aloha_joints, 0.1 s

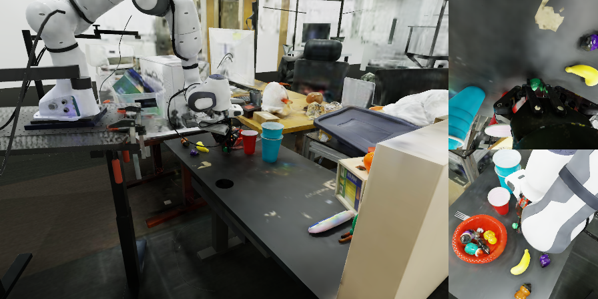R joints -15 62 11 -110 -13 179 -44, 580 23 26, 14 16 -98, -71 70 1, 28. Camera 351 -1141 548, 17 90 -40, 98 -18 1
[-0.259, 1.076, 0.197, -1.926, -0.227, 3.120, -0.765, 0.32]

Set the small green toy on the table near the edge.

[-0.335, 0.907, 0.223, -2.104, -0.247, 3.117, -0.781, 0.00]
